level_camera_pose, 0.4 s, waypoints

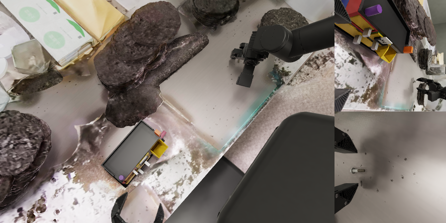R 305 906 531, 11 92 38, -96 0 28, 56. L -70 847 -2, 27 43 86, 95 0 -30, 108. Camera 946, 0 95 31, 100 0 0
R576726383511592538404500528056 L482712249527543586595500470108

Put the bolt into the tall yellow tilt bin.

R577732385512592538404501529024 L483712250527543586595500470108
